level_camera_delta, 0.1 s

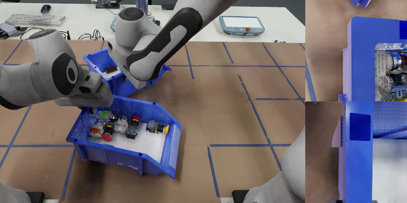R -94 534 615, -14 97 18, -61 -23 76, 7. L -200 539 443, 21 98 -4, 95 -22 -20, 8. Camera 676, 2 74 67, 100 -2 0

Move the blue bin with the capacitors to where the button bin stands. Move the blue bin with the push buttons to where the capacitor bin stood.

R492508503500498501493 L508507498499499500492
